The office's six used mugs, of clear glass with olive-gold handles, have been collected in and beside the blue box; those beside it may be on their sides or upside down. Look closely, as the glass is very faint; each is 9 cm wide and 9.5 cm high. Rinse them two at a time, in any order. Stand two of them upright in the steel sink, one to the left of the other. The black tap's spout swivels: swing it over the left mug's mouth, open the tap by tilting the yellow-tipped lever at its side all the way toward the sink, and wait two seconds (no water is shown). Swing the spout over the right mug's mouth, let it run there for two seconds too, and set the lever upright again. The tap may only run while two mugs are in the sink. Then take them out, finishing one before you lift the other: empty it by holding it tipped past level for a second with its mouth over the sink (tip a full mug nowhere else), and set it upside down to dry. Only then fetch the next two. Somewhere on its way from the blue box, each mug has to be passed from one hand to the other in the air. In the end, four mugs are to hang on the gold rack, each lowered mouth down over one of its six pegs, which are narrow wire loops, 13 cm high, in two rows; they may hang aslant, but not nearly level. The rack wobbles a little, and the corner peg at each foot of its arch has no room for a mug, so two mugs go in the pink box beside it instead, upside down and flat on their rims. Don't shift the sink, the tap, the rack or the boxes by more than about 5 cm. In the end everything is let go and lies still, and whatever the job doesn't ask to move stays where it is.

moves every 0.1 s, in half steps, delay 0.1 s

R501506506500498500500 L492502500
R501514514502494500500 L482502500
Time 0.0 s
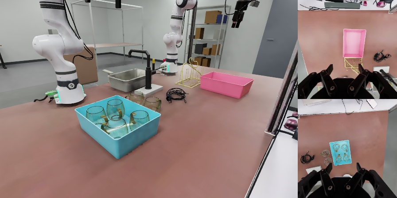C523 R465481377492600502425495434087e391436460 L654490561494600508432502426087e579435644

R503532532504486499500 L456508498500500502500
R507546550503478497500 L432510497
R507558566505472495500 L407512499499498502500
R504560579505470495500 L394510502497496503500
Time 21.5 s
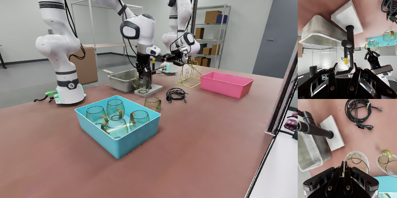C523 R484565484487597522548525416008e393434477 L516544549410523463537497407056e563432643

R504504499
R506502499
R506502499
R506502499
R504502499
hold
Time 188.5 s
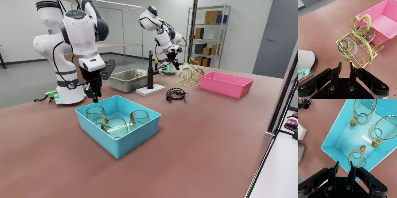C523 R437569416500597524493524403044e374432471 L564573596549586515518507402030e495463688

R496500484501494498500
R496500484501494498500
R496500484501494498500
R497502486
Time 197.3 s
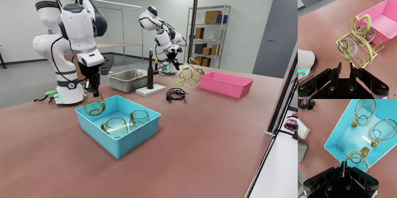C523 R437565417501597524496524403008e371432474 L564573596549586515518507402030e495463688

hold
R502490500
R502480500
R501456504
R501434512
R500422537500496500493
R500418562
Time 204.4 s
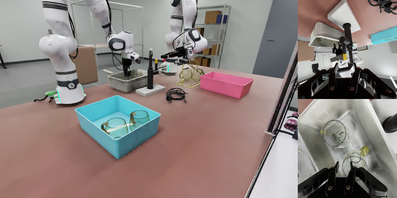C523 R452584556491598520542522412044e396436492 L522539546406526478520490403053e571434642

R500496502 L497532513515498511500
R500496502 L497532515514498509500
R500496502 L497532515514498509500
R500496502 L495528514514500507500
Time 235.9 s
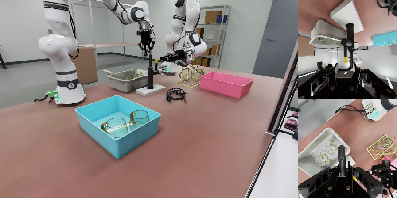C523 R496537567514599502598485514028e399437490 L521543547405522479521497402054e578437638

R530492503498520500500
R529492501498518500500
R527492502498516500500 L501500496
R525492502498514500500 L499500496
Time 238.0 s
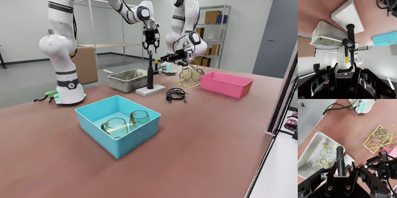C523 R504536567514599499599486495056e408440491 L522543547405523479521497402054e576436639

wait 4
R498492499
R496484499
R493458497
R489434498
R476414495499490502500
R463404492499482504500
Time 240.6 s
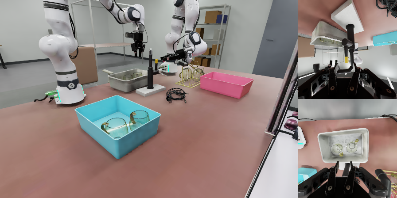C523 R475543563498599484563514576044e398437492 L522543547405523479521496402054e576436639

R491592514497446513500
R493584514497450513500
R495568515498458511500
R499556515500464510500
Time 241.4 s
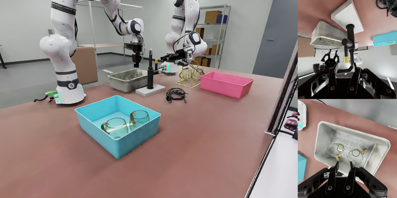C523 R472563563495597477530524592044e411443494 L522543547405523479521496402054e576436639

R507522511503482503500
R509520510503484503500
R508520508503484503500
R508522508503482503500
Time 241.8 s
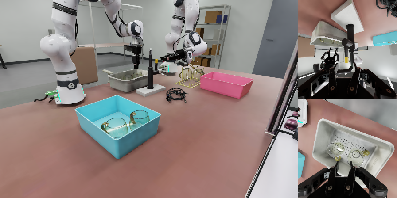C523 R471566564496597475524525594044e413444494 L522543547405523479521496402054e576436639

R508518508503486503500
R508514508503488503500
R508508508503492503500
R508504508503492503500
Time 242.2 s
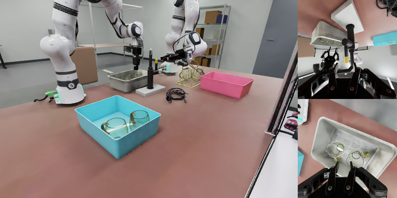C523 R471568564496597475520526595044e414445494 L522543547405523479521496402054e576436639

R510502508504492501500
R511502510504494501500
R508502508502496501500
R505502505
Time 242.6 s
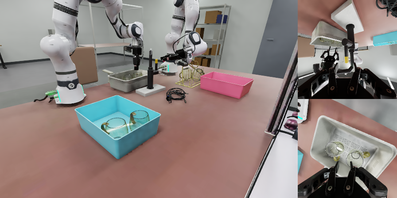C523 R472568564496597476518525595044e415445495 L522543547405523479521497402054e576436639

R501502506
hold
hold
hold
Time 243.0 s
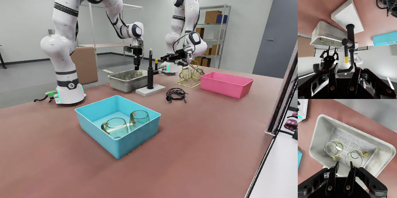C523 R473568565496597476517524595044e415445495 L522543547405523479521497402054e576436639

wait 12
R498504499
R498510499
R497526497
R497542495
R496556491
R498564490
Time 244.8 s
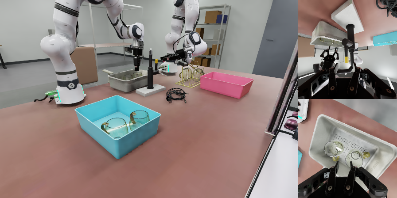C523 R472570564494597475517525595044e416446495 L522543547405523479521497402054e576436639

R500560490
R502554491501498494500
R502546491501500494500
R503540493500500492500
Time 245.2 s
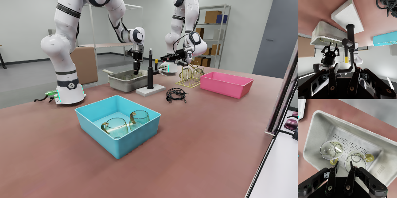C523 R472578563492597476516525595044e420448495 L522543547405523479521497402054e576436639

R503532495500500492500
R503528495500500492500
R503520497500500492500
R503516497500500492500
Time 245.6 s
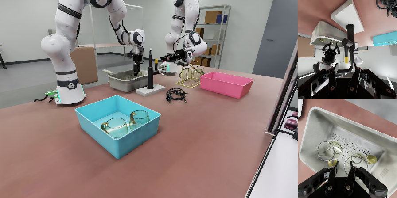C523 R471581562492597476516525595044e421450496 L522543547405523479521497402054e576436639

R504512499500500492500
R504512499500500492500
R504512499500500492500
R501510498501500494500
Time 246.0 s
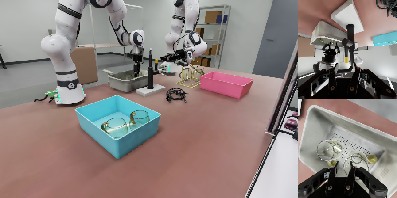C523 R472582562493597476517525595044e421450496 L522543547405523479521497402054e576436639

R500508498501500496460
R500504498501500498460
R501500498500500498460
R501496498500500500473
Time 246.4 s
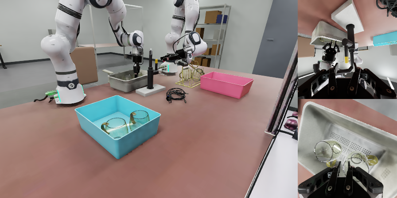C523 R472583562495597476517524596020e421450496 L522543547405523479521497402054e576436639

R502496500500500500488
R501496498500500500492
R501496498500500500492
R501496498500500500492
R501496498
R501496498
R501496498
hold
R500488498
R500480498
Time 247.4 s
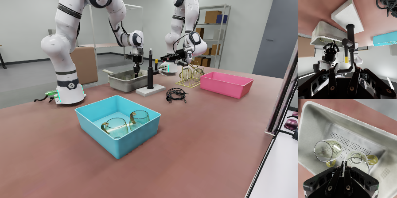C523 R472583562496597476517524596008e421450496 L522543547405523479521497402054e576436639

R500454498500502498492
R498430499501502494492
R496404499500504484492
R492388500500508475492
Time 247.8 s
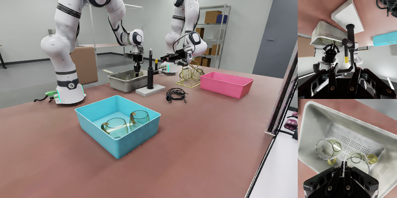C523 R474580562498597477518523596008e419448495 L522543547405523479521497402054e576436639

R485392497500512463492
R481402496500514457492
R482422500503516450492 L496496507496502499500
R488434501502516446492 L493492514491506498500
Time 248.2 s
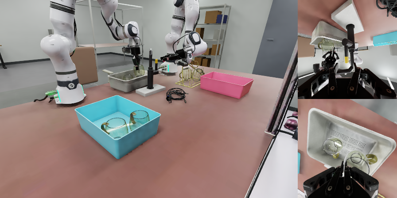C523 R474566563513597477527519594008e406441495 L522543547405523479521497402054e576436639

R492444502501514444492 L485480532480512494500
R493448506501514444492 L479470552470520493500
R496450509504514446492 L476460571460526489500
R499450513506514445492 L476456582455528484500
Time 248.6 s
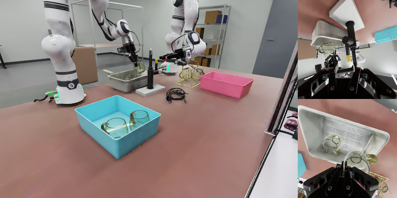C523 R473559564539589475540508591008e394436495 L518540551404520483514485402054e572435641

R499450515506514445492 L478456589455528482500
R499450515505514443492 L478458591454528480500
R499450515503514444492 L478458591452528478500
R499448515501514444492 L477460587452528478500
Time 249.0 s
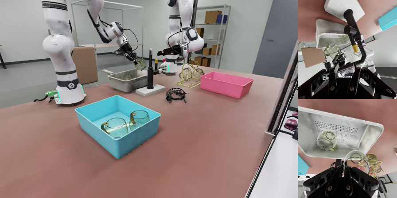C523 R473555566559576473547494588008e390436497 L513533562403522492499462407054e559432648

R500448516501514444492 L474460584452528478500
R500452518504514446492 L472460581452526478500
R499462523504514448492 L466458574450526481492
R500470527504514448492 L463456570448526481492e376526603
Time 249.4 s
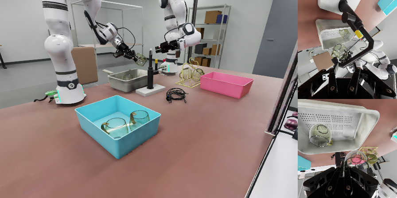C523 R473548566575559469550482585008e389436499 L509528572404528499485445418053e544431656

R501474531505514450492 L462456566449528483493
R502476534507514449492 L462454564449528485500
R505476538507516449492 L461454561449528485500
R505476538505516450492 L461454561450528487500
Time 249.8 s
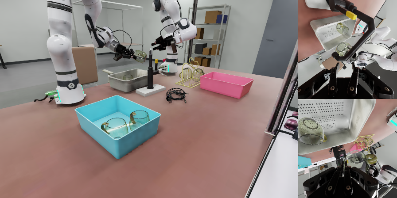C523 R472543566586537464548467581008e394439504 L503523580407535505470429436046e530434668

R507478537505516450492 L460454559450526487500
R506480536505516452492 L460454559450526487500
R505488530504512464492 L472464546463518490500
R504488526502512467492 L477468542465516492500
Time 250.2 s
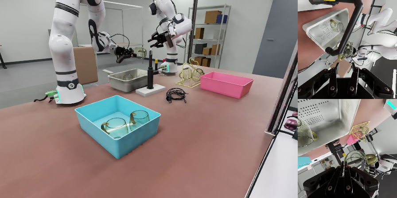C523 R472539569590513458543452576008e403446514 L496518587410543509457419461046e521440681

R504484524503512469492 L480470539468516493500
R501480522501512467492 L482470537470516495500
R499486521500508475492 L485474532477512497500
R497486523501510469492 L488476529481510498500
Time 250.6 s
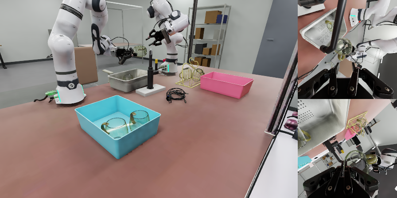C523 R472537570589503454540446574008e406452520 L493516590413548510451417473046e517444689

R499484521502510465492 L490478527483508498500
R499484521500510465492 L493478524485508499500
R497486521500512465492 L495480522490506500500
R495486522500512463492 L498482519492504502500
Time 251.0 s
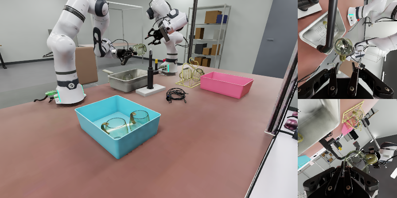C523 R472535572586489450534439572008e408458527 L492515592414550510449416480046e515446692

R494486520501512467492 L500484516495502503500
R494490520499510471492 L500484516495502503500
R494492518500508475492 L500484516495502503500
R495492515500506482492 L499488513
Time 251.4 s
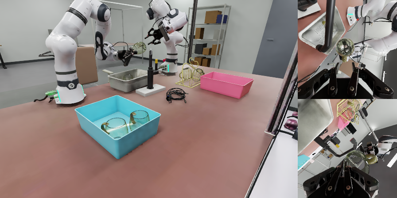C523 R472533573581478446528434570008e409463532 L492513593414549510450416482046e515447694

R494494512499506488492 L500494508
R494494510498504492492 L499498504
R494494510496502493492
R492496508497502495492
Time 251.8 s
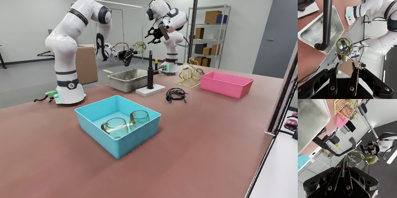C523 R472533574580476445527433569008e409466534 L491513594414550509449415484046e515448696

R494498508
R496502507
R499502504
hold
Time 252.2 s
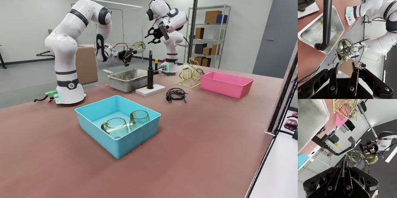C523 R471532575579473445526433569008e409467535 L491513594414550509449415484046e514448696

hold
hold
hold
hold
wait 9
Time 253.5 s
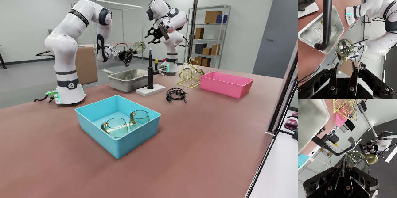C523 R472533575579473444526433569008e409468535 L491513594414550509450415483046e515448696

hold
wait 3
L496504499
L492508500500502500500
L478520503498504500500
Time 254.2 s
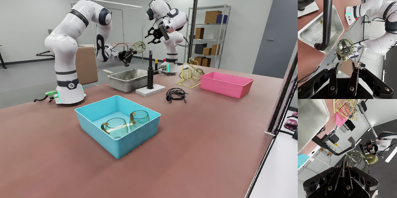C523 R472533575579473445526433570008e409468535 L491513594413549509450415483046e515448695

L466534506496506501500
L455544508496508501500
L450552514496508501500
L462542515496506501500
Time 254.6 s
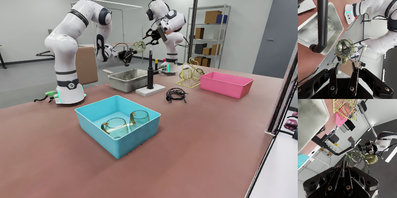C523 R472532575579473445526433569008e409467535 L487516594413548511450415485046e514448695

L465536516
L466532514
L470528513
L473528515
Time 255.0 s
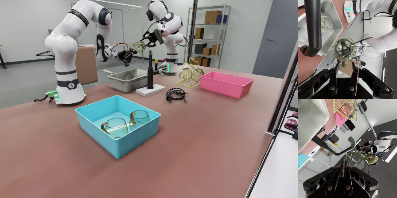C523 R471532575579473445526433570008e409467535 L481520595413548512451414486046e514448695

L476526514
L480522513
L480522513
L482520512
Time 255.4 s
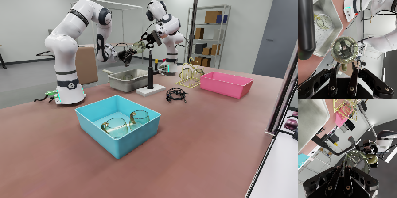C523 R471532575579473445526433570008e409467535 L478522595413548512451414486046e514449696

L482522512
L487518513
L489518513
L491516512
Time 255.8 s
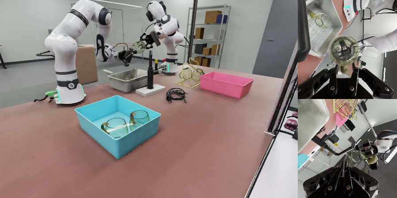C523 R472532575579473445526433570008e409467535 L475523596413548512451414487046e514449697

L492514510
L494514510
L496512511
L498512511
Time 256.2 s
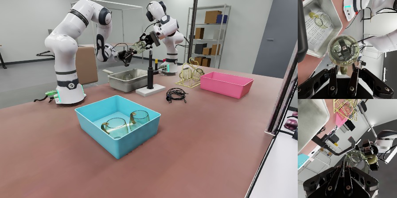C523 R472532575579473445526433570008e409467535 L475524596413548512451414487046e514449697

L498510511
L498510511
L498508509498500500460
L499506506498500500460
L501502504498500500460
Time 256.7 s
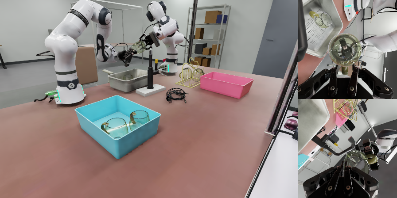C523 R472532575579473445526433570008e409467535 L474525597413548512450414487028e515449698

L502498500498500500472
L504500499500502500482
L504500501500502500482
L504500501500502500482
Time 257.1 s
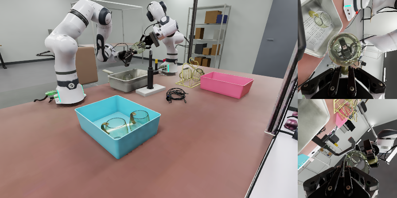C523 R472533575579474445526433570008e409467535 L474525597413548512451414487018e515449698

hold
hold
hold
hold
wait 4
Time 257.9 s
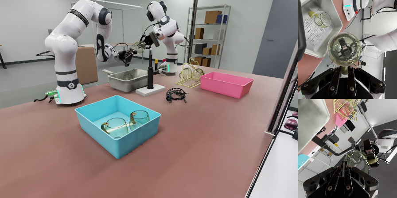C523 R472533575579474445526433570008e409467535 L474525597413547512451414488017e515449698

hold
R498498499500500498536
R498498499500500498536
R498498499500500498536
R498506500500500500526 L497496497
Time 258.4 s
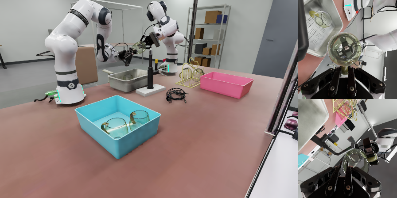C523 R472531574578472444526433570031e409467535 L475526598414549513450415487017e515448698

R500512502500500502512 L493492496
R500514502 L491490496
R500514502 L491490496
R500514502 L492492494
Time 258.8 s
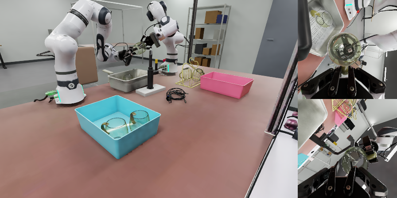C523 R472530574578472444525433570044e409467535 L475526598414549513450415487017e515448697

R500514502 L492492494
R502514501 L492492494
R502512501 L494494493
R502510500 L495496495
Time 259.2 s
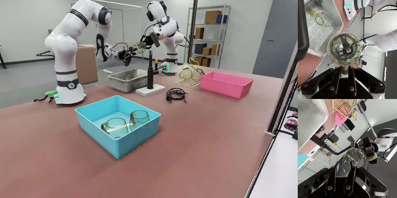C523 R471531575579473445526433570044e409467535 L475525597413548513450414488017e515448697

R502506500 L497498497
hold
hold
R494502508 L507500494
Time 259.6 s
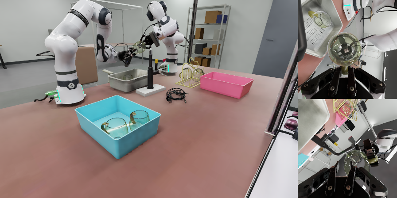C523 R472532574579473445526434570044e409467535 L474525597413548513451414488017e515448697

R484504512 L516498490
R464514523505502503500 L535490475
R446524531508504508500 L553484465
R441534520519508518500 L564478485492512494490
R443540509527512529500 L568472509483524490490
